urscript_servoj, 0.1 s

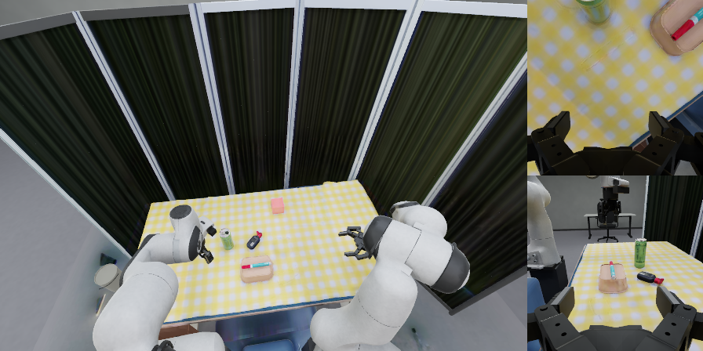R joints -32 21 -16 -125 48 71 157, 363 -360 222, 3 99 -17, 100 -3 -1, 85. L joints 6 -28 -5 -158 -1 130 -3, 359 260 222, -1 2 -100, -64 -77 -1, 85. Camera -71 -7 1138, 70 -2 -72, -7 -100 -3
servoj([-0.5579, 0.3660, -0.2752, -2.1803, 0.8423, 1.2459, 2.7346]) # right
rq_move(1) # right
servoj([0.1007, -0.4834, -0.0828, -2.7597, -0.0258, 2.2729, -0.0491]) # left
rq_move(1) # left

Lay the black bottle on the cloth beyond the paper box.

rq_move(0) # right
servoj([0.1016, -0.5111, -0.0787, -2.7792, -0.0491, 2.2689, -0.0199]) # left
